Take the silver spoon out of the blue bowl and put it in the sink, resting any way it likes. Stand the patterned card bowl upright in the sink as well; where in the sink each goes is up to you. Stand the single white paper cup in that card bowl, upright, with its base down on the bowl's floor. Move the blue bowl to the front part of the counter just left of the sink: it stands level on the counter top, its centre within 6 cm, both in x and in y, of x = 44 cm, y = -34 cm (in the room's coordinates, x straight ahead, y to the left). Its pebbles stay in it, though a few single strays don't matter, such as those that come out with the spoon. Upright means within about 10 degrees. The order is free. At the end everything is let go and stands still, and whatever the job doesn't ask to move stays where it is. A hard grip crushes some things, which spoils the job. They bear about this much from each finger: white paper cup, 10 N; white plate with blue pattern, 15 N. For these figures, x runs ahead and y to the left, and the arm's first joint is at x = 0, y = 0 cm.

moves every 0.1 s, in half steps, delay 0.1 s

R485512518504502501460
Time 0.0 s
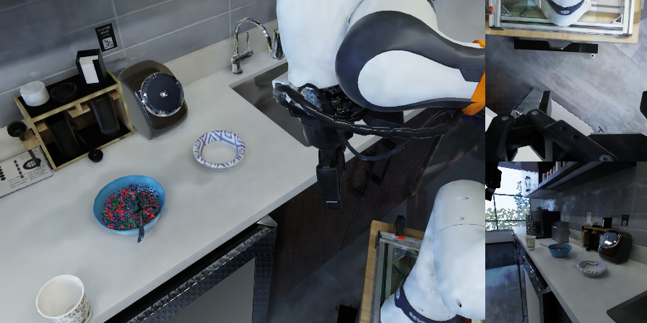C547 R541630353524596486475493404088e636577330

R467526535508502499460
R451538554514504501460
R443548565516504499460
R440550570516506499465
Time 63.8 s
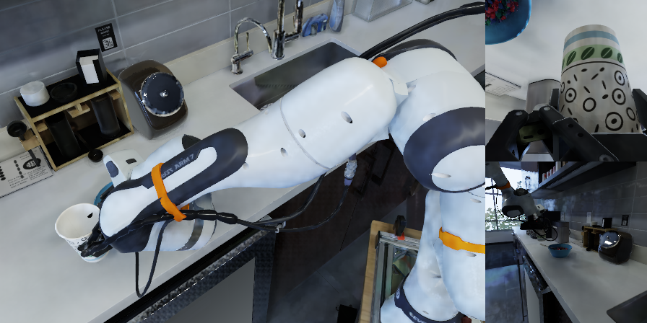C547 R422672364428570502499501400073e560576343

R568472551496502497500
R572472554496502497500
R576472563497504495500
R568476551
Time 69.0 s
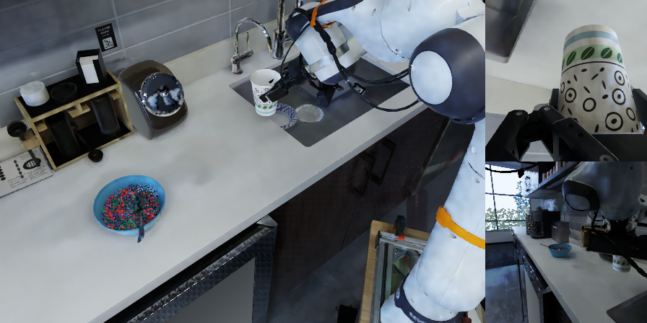C547 R519676483437572529460502408073e582573366

R543524557497506504500
R544526561497506506500
R551528568497506506500
R543524557497504504500
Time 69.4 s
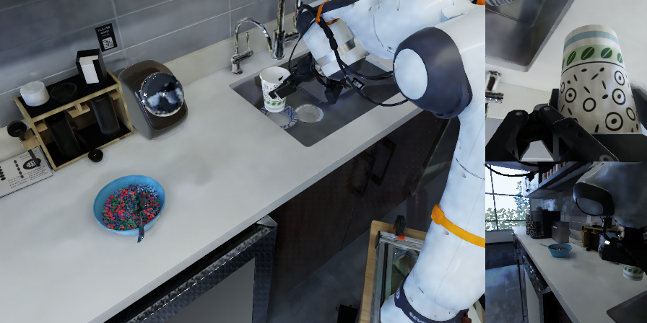C547 R526680491438572531457501410073e579576371

R540528560499506504500e466530543
R537530566499506504500e463534548
R537534574499508504500
R528530560500506502500
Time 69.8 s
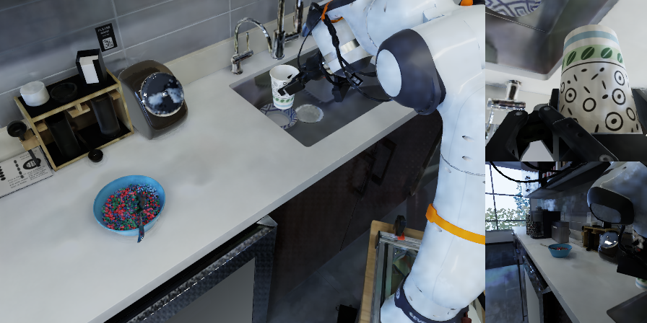C547 R533684500438571533454501411073e576580377

R525536565
R524540569
R526544580499502504500
R522536567
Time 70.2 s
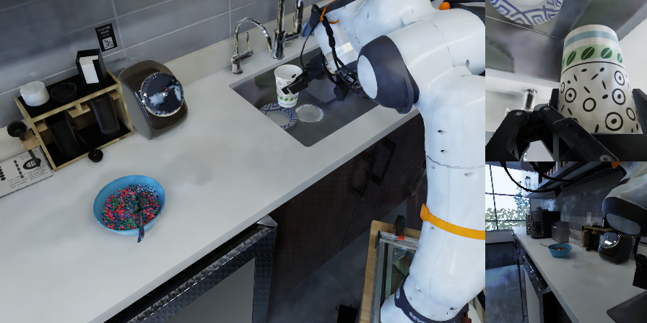C547 R537690509439572534452501412073e572586385

R514542568
R505548572
R498554579
R496546564
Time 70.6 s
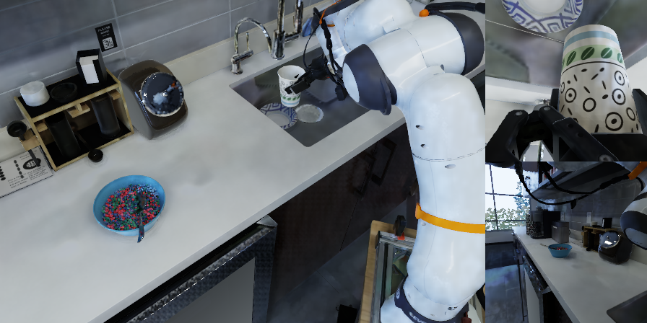C547 R539697518440572534452501412073e569594393

R492550566
R487552569
R484556576
R486544565
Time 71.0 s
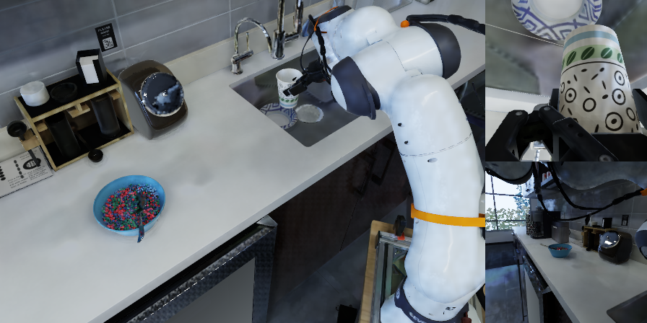C547 R539706526440572534452502412073e567603401

R483550562
R479550559499502506500
R477548557497504506500
R479544551497504506500
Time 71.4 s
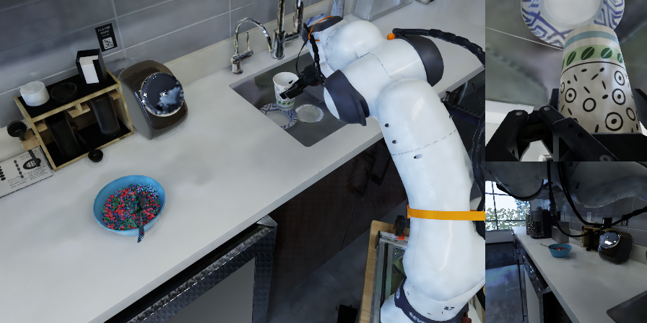C547 R537715533440572534453502412073e566613407

R482530541499504506500
R482522533499502506500
R485516528499502506500
R485512524499504506500
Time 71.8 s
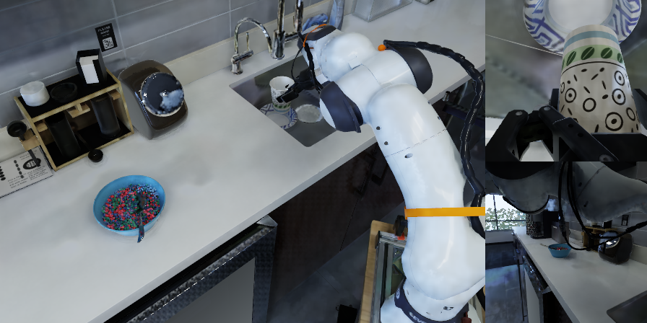C547 R535721537440572534453502412073e566621410

R486510520499504506500
R487508518499504506500
R487506518499504506500
R489506518499504506500
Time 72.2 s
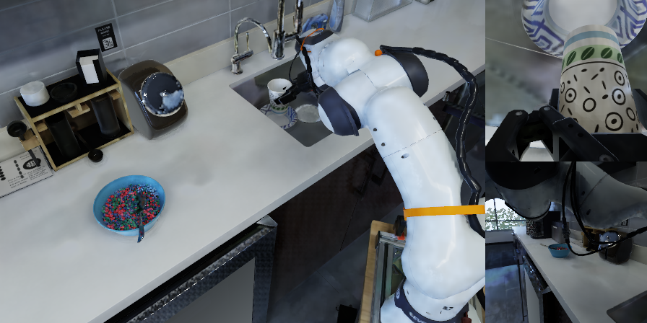C547 R533724538439572533453501412073e566624411

R489504518499504506500
R493500515499504504500
R496496513499506504500
R496490511499506504500
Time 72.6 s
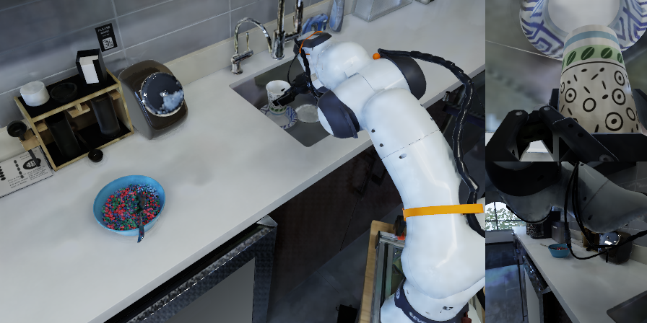C547 R532726539439572533454501411073e566626412

R498488512499506504500
R498488512499506504500
R498490512499506504500
R498492510
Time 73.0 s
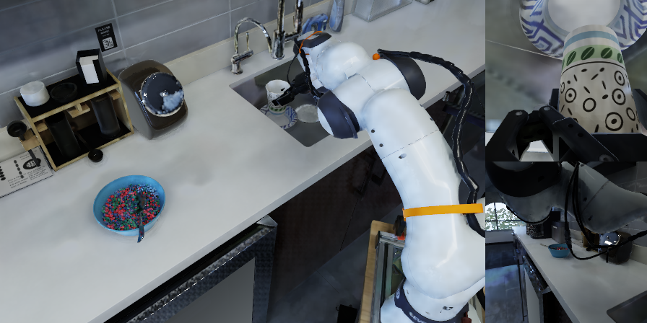C547 R532725539439571534453500412073e566627412

R499496506
hold
hold
hold
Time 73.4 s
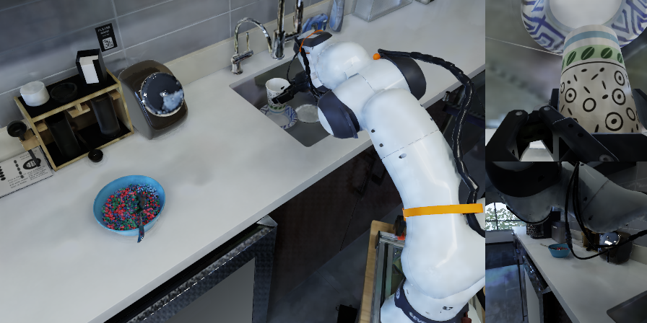C547 R532725540438571534451500413073e566627412

hold
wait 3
R504518503
R505536507
R505534507
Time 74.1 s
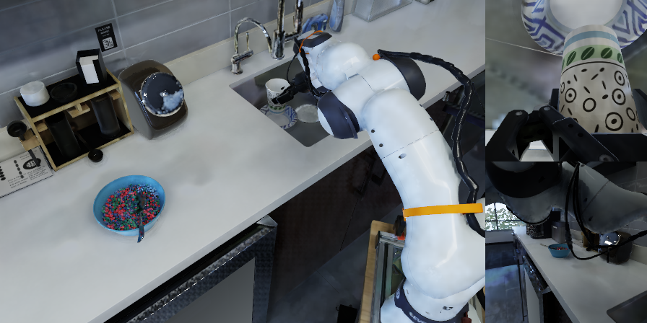C547 R532726540439571534451500413073e566628413

R505540507
R503538507
R501534506
R499528506
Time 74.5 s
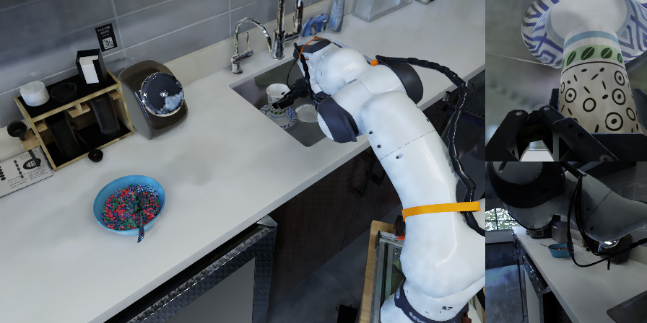C547 R533732541439571534450499413073e567632414

R499522506
R499520506
R499518504
R499518504
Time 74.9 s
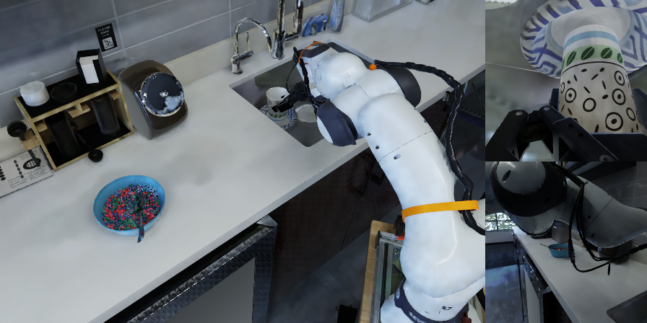C547 R533736541439571534450498413073e567635415

R500518502
R500514502
R502510502
R502504502
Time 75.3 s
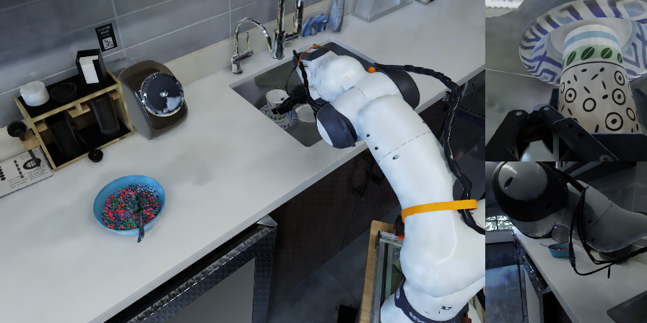C547 R533738541439571534450498414073e567637415

hold
hold
R500498502504496499516
R500500500502496500516
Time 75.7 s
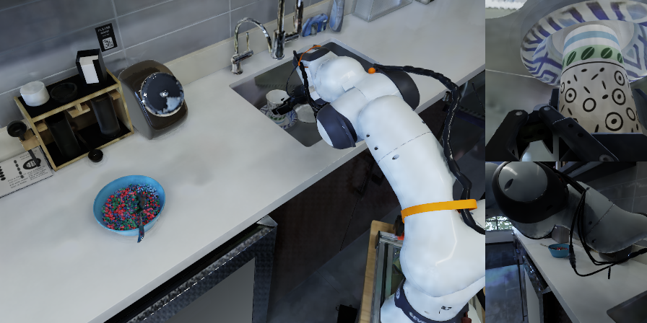C547 R533738541439571534450499413076e567637415

R500500500502498500512
hold
hold
hold
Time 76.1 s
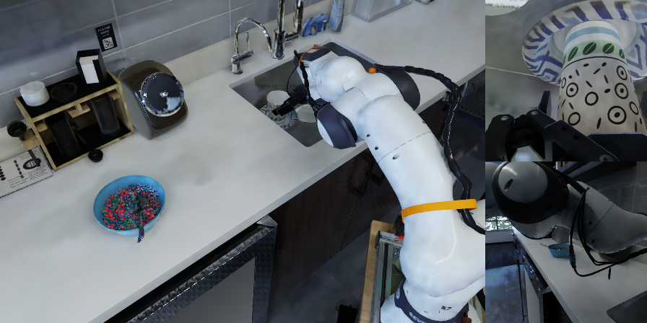C547 R533738541438571535451500413089e568637415

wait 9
R509498494
R519496487
R532488479
R542478471
R545448464
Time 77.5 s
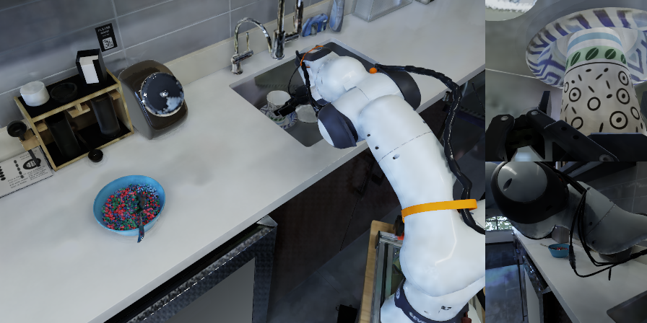C547 R536739541439571535451501413089e568635415

R544422459
R535386452490502500500
R531364443482504499500
R522352427474508495500
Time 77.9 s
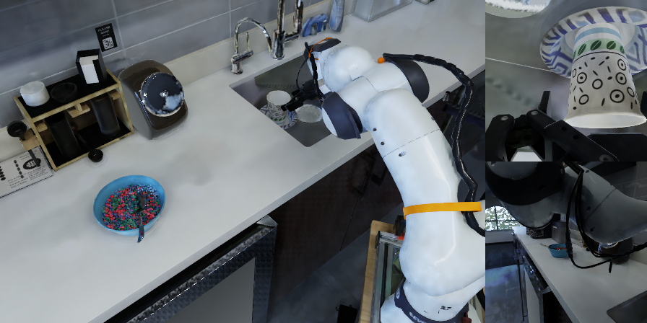C547 R541727540439571536450501414089e569626413

R510350410470510495500
R485370383467514494460
R465394359465516494460
R472436377470512495460
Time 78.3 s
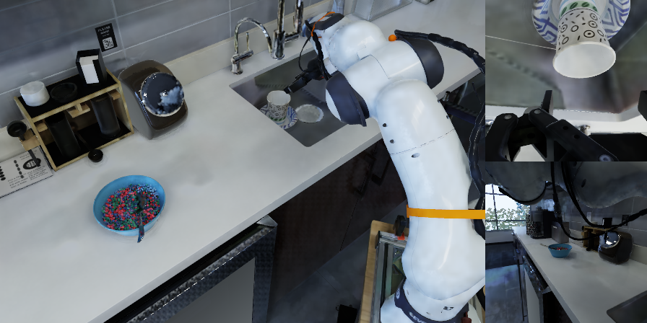C547 R539706532442576531445492417076e567610405

R471462381474510495460
R477480390476512496468
R477484392479512494478
R486486412483510493487
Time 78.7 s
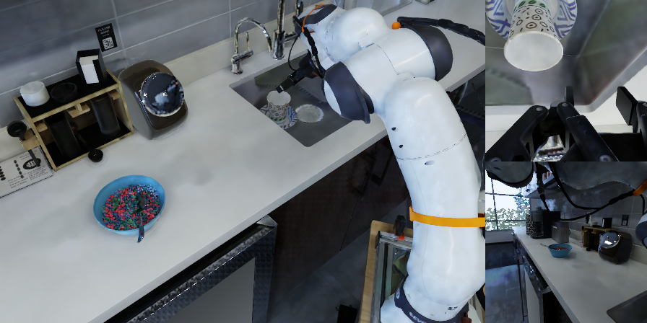C547 R532702519443579525443484420038e564600396

R480480411485510493500
R478478409483512493500
R472476399481512492500
R483480416485510495500
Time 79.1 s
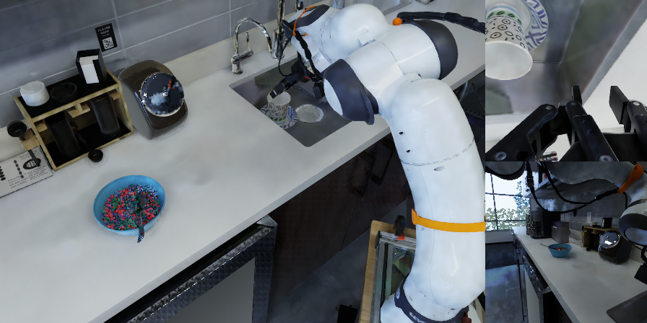C547 R525700510446581522440480422034e562595390

R479480415485512495500e516446444
R480480411485512495500
R473478402483512493500
R479480417487510496500
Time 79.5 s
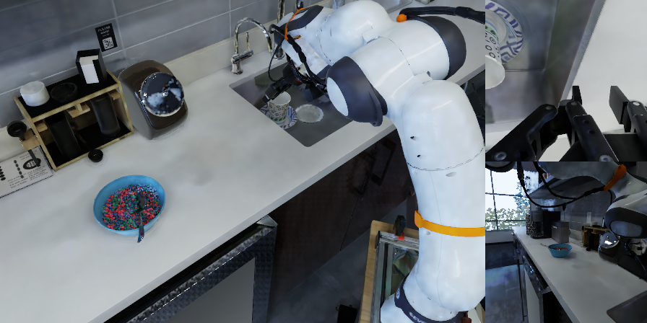C547 R519698501448583519437477426034e562590384

R473478412487510496500
R474480410485510495500
R469480401483512495500
R481482417487510496500
